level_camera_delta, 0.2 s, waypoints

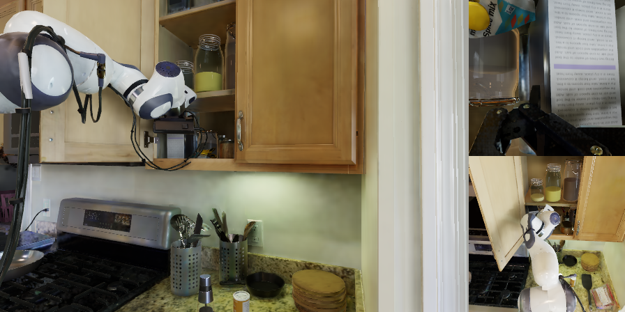R -234 -107 1033, -13 44 89, -99 0 -15, 87. Camera 512, 0 -1 100, 100 -1 0

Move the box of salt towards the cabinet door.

R504501514500501499501
